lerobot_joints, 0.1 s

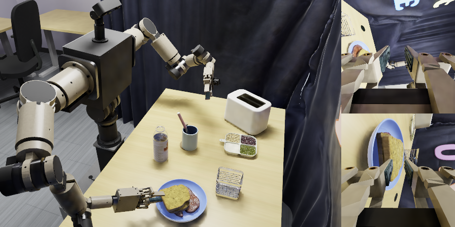R joints -20 37 117 82 -98 -62 -97, 423 -355 80, 67 65 -36, 26 25 93, 22. L joints -135 -85 132 -93 -82 41 -38, 504 21 361, 18 -98 -3, -16 -6 98, 29. Camera 706 -1010 968, -28 78 -56, 94 34 0
{"right_j1.pos": -19.9, "right_j2.pos": 37.5, "right_j3.pos": 116.9, "right_j4.pos": 81.6, "right_j5.pos": -98.1, "right_j6.pos": -61.9, "right_j7.pos": -96.6, "right_grip.pos": 30, "left_j1.pos": -135.5, "left_j2.pos": -84.8, "left_j3.pos": 132.3, "left_j4.pos": -92.6, "left_j5.pos": -82.0, "left_j6.pos": 41.2, "left_j7.pos": -37.8, "left_grip.pos": 38}

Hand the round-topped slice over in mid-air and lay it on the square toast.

{"right_j1.pos": -18.5, "right_j2.pos": 35.5, "right_j3.pos": 115.8, "right_j4.pos": 83.4, "right_j5.pos": -99.4, "right_j6.pos": -62.0, "right_j7.pos": -96.7, "right_grip.pos": 73, "left_j1.pos": -135.5, "left_j2.pos": -84.8, "left_j3.pos": 132.3, "left_j4.pos": -92.6, "left_j5.pos": -82.0, "left_j6.pos": 41.2, "left_j7.pos": -37.8, "left_grip.pos": 40}
